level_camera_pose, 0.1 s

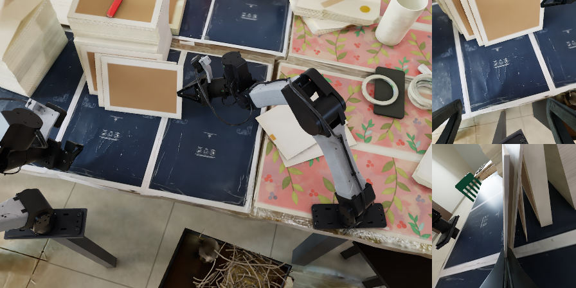R -89 950 620, -97 23 -1, 12 56 82, 2. L -355 800 388, 26 77 58, 91 1 -42, 95. Camera 1026, 1 90 43, 100 -1 0
R478738405403523499512556582002 L411700347526577558591501458095

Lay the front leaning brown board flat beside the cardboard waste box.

R477724400402520495511569571000 L411700347526577558591501458096
